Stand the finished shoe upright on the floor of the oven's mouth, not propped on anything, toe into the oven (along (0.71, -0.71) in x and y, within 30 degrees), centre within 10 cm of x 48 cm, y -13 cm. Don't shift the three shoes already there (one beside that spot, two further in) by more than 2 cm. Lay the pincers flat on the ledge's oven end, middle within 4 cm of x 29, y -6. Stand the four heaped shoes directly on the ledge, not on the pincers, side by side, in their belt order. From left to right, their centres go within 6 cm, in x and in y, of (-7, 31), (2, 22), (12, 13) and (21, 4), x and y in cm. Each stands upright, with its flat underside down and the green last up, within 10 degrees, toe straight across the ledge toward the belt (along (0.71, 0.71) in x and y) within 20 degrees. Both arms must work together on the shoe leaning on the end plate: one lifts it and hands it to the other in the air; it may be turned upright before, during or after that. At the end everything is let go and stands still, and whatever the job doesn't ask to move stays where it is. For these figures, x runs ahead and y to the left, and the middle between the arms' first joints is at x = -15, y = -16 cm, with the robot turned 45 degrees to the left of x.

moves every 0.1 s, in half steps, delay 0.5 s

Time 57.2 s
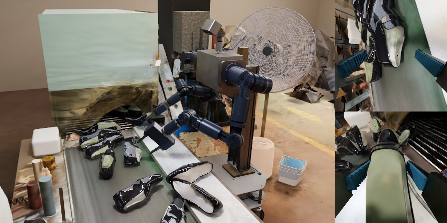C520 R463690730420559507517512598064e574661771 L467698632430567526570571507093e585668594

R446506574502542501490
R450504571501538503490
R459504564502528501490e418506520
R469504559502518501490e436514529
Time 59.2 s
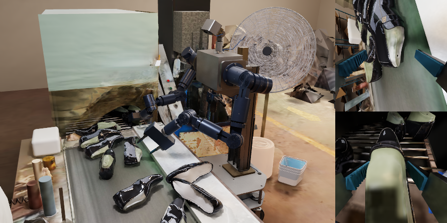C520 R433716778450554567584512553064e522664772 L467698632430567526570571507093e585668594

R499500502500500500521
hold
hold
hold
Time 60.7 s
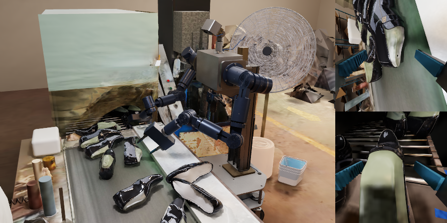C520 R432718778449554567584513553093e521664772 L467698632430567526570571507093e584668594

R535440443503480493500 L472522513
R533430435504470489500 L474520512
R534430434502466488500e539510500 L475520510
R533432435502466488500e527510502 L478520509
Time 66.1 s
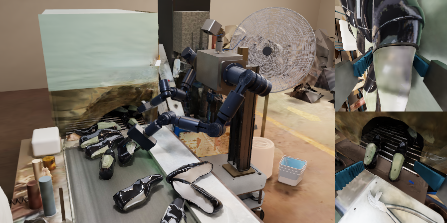C520 R447690751436559549561500579093e531665769 L442707647432569524572570502064e561660610

L576466509516452470490
L569486509517444477490
L567498510519440484490
L567504508518438486490e516528542
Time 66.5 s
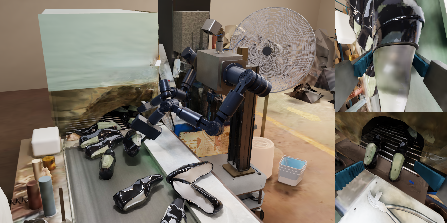C520 R447690751436559549561500579093e531665769 L453694646442579519582556516064e559658609

L567504508518438486490e515524544
L566502508518440487490
L567502510518438487490
L567504510518438487490
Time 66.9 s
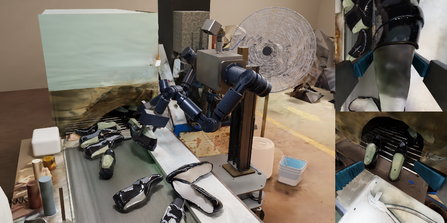C520 R447690751436559549561500579093e531665769 L468688648454588510577534554064e556657618

L567504510518438487490
L564510507512436490490e518514532
L559514507507436494490e521516525
L552520505503444499490
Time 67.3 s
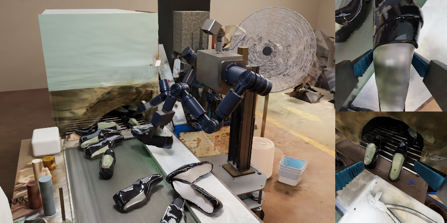C520 R447690751436559549561500579093e531665769 L483688650461592502545517587064e560662628

L545526506500450500490
L528532504500468500490
L515536501500486500490
L506528500500494500490
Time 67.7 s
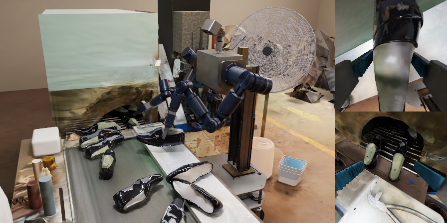C520 R447690751436559549561500579093e531665769 L497690651469595495499505600063e564666639

L502518501
L498508499e499502487
Le496500488
hold
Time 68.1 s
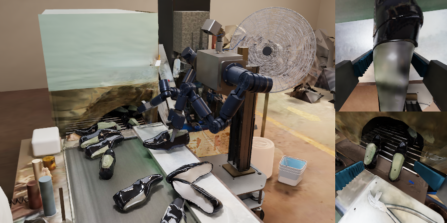C520 R447690751436559549561500579093e531665769 L504695652472595486470505595063e570669644

hold
hold
L500500500
L500504500
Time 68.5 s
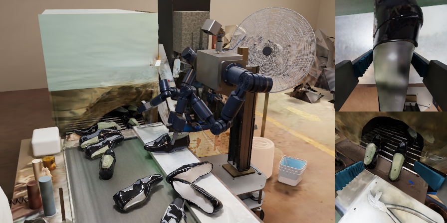C520 R447690751436559549561500579093e531665769 L505699652473595486468505595063e572671643

L500504500
L500504500
L500506500
L500506500
L500504500
L500504500
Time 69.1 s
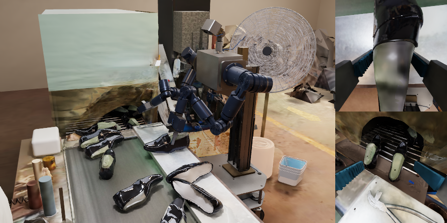C520 R447690751436559549561500579093e531665769 L504699652473595486468505595063e572671642

L500506500
L501506498
L501504498
L500500500
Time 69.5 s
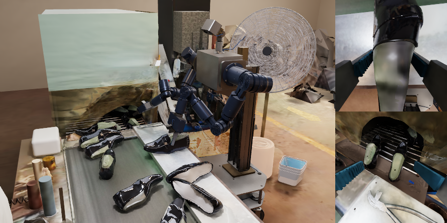C520 R447690751436559549561500579093e531665769 L504700652473595486468505595063e572671642

L500500500
hold
hold
L500500500500500500530
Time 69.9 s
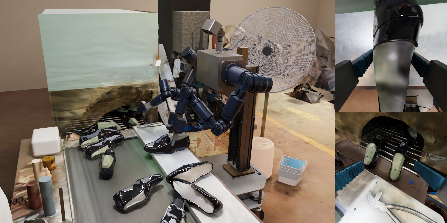C520 R447690751436559549561500579093e531665769 L504701652472595486468505595063e572672642

L500500500500500500530
L500500500500500500522
hold
hold
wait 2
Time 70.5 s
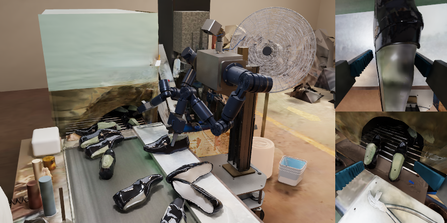C520 R447690751436559549561500579093e531665769 L504701652472595486468504595081e572672642

L498492499
L496484500
L492466499
L490450498
L473440492497510501500
L459438484494518504500
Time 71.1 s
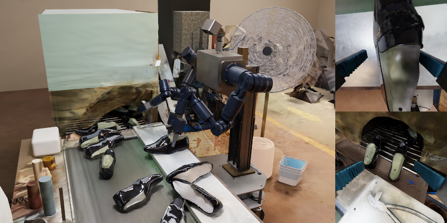C520 R447690751436559549561500579093e531665769 L504700652472595486468505595093e572671642

L435444467486536508500
L414452455480554507500e448458410
L407470446475560510500e461462393
L407482441472564511500
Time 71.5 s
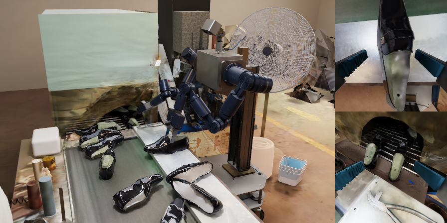C520 R447690751436559549561500579093e531665769 L502692652472595486469505595093e567668642

L409494442470564510500
L409496442468562511500
L410498445466560511500
L408498444463560512500
